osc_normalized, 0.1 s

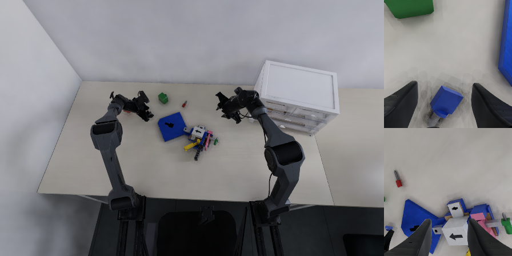R 419 -103 179, 27 34 -90, -66 -62 -43, 34. L 498 288 31, 29 -45 -84, -83 -56 1, 52. Camera -93 13 992, 46 2 -89, 3 -100 -1

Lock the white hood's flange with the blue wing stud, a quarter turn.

[0.000, 0.000, 0.000, 0.000, 0.000, 0.000, 0.31, -0.004, 0.009, 0.018, 0.073, -0.004, -0.055, -0.13]
